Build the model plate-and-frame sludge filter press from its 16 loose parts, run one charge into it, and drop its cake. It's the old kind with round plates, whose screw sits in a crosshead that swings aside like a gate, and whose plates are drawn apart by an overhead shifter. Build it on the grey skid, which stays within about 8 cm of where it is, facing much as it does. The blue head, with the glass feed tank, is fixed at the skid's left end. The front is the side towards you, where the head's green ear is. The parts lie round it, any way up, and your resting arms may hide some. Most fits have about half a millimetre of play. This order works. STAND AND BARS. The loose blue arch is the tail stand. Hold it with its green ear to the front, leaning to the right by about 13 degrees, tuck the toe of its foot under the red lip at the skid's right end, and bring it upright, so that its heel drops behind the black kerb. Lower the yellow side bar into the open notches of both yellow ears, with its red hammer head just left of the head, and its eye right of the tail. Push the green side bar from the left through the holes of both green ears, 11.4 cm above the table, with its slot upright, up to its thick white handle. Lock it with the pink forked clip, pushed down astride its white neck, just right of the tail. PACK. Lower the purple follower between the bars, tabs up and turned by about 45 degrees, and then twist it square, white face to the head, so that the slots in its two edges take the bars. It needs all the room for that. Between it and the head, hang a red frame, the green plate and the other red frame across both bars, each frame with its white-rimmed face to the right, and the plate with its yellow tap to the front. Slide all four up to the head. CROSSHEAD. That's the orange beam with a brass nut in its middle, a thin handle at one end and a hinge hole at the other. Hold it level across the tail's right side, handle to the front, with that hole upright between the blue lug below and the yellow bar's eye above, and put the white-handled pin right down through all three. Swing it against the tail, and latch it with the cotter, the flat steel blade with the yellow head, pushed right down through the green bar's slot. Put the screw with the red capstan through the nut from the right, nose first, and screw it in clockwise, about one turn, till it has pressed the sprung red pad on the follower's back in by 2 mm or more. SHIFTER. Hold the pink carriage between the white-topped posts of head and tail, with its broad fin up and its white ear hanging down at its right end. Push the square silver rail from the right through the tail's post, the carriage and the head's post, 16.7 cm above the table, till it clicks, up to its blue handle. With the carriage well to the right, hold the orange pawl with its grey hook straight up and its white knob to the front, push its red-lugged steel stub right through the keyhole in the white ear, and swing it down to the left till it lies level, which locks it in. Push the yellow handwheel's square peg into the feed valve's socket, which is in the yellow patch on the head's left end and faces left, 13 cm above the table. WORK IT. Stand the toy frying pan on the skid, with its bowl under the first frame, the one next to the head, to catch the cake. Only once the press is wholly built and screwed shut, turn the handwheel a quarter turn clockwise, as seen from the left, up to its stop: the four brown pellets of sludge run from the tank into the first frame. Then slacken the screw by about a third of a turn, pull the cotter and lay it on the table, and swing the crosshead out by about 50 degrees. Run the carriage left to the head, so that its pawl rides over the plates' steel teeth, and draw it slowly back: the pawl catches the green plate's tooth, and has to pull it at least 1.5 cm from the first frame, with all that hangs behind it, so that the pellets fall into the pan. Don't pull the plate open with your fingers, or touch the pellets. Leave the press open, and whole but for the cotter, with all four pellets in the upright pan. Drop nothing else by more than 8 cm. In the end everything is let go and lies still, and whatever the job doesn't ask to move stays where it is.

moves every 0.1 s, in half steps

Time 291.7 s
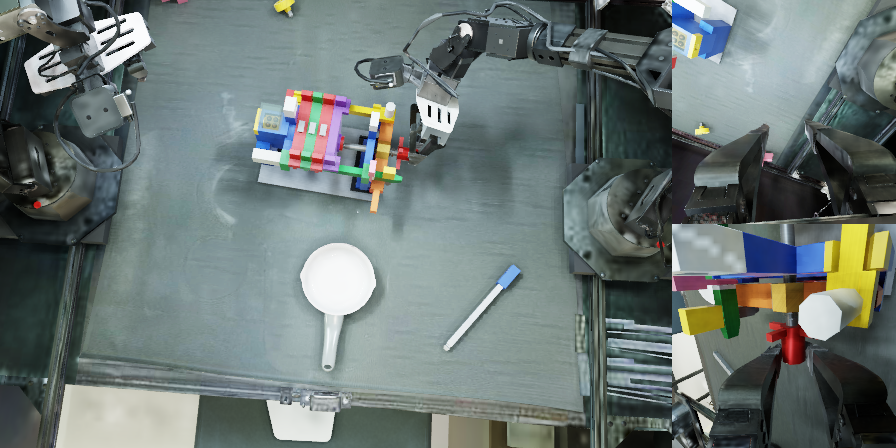C577 R531737331468578447514559579020 L431695342511599504408511463031

R498494498455502509490
R498494498455502509490
R496494499455502509490
R496492499455502509490
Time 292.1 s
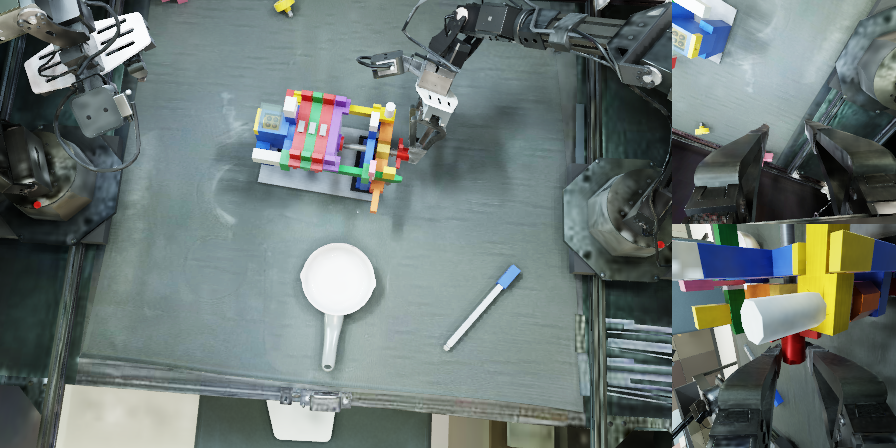C577 R531737330465561429511578561020 L431695342511599504408511463031

R498492498455502511490
R498494500455502511490
R498492500455502511490
R498494500455502509490
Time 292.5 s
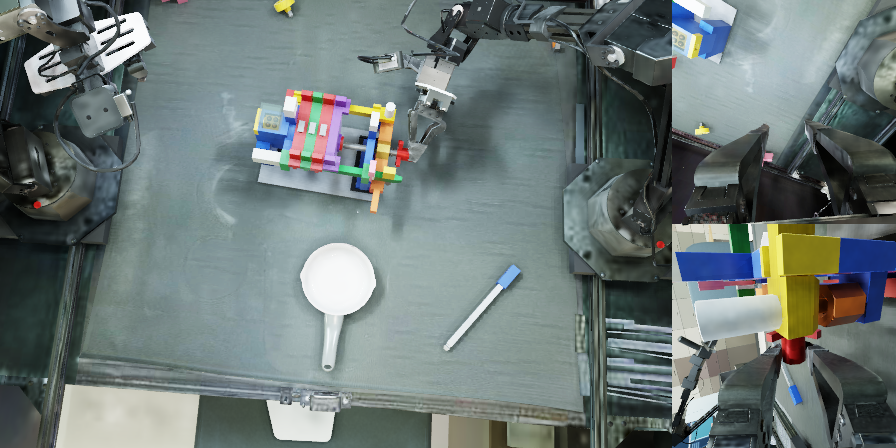C577 R530736330463539416508592539020 L431695342511599504408511463031

R498492500455502509490
R498494502455502511490
R498492502455504511490
R498494502457504511490
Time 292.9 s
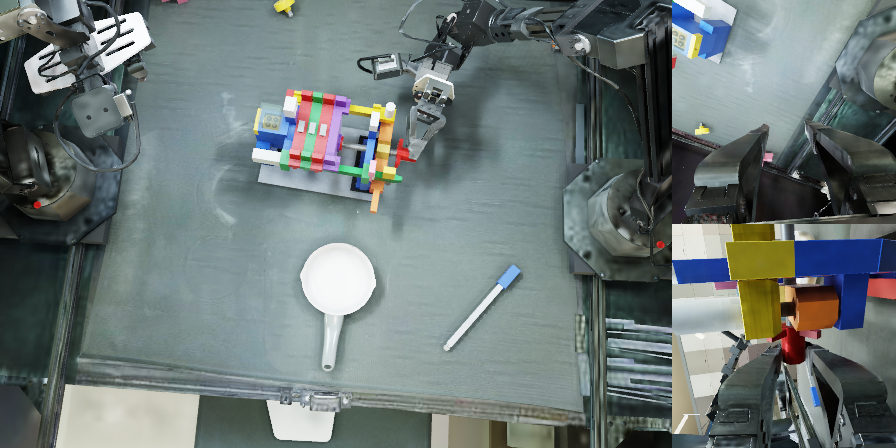C577 R530736330462517409505598517020 L431695342511599504408511463031

R498492502465504510490
R500494502471502509490
R500494502483502505490
R498496502493502505490
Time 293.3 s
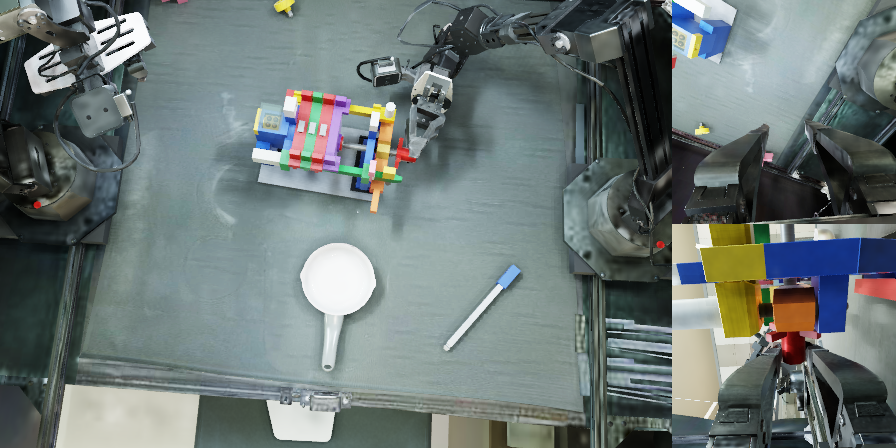C577 R530735330461500408502600499020 L431695342511599504408511463031

R500496502496504503490
R500496502
R500496502
R500496502
R498496502
hold
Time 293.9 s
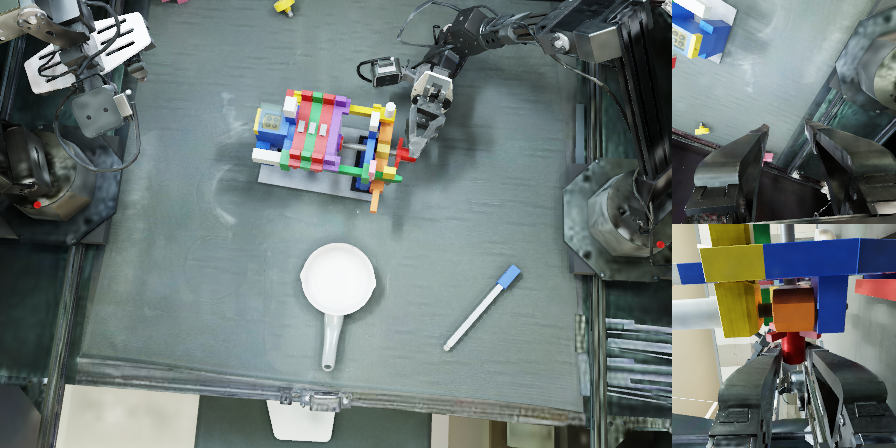C577 R530735330461499408501600499020 L431695342511599504408511463031

R498496500
hold
hold
R500498500500500500514
R500498500500500500514
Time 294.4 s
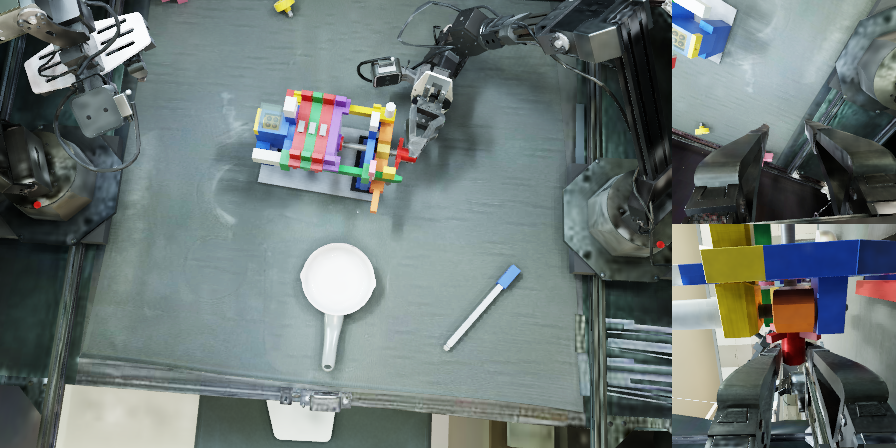C577 R530735330460499408501600498026 L431695342511599504408511463031

R500498500500500500512
R506500499
R506502499515498495500
R504502499529498493500
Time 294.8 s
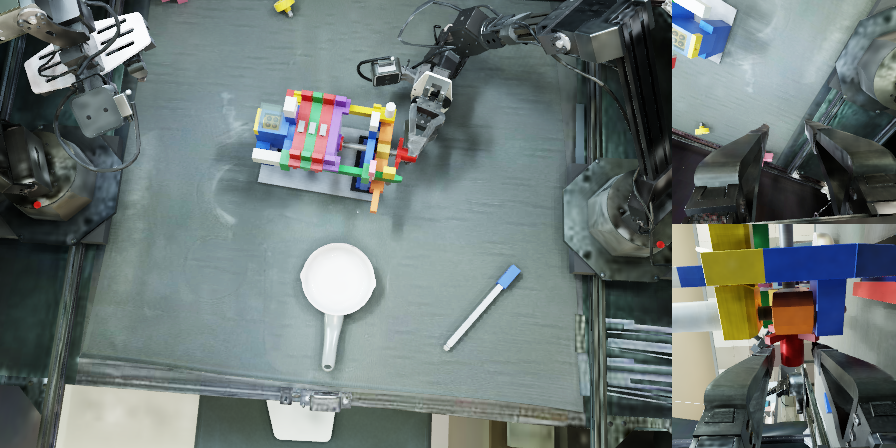C577 R530736330460503409502600503032 L431695342511599504408511463031

R502498502553498491500
R502498500569498489500
R502500500579498487500
R501502496581496485500
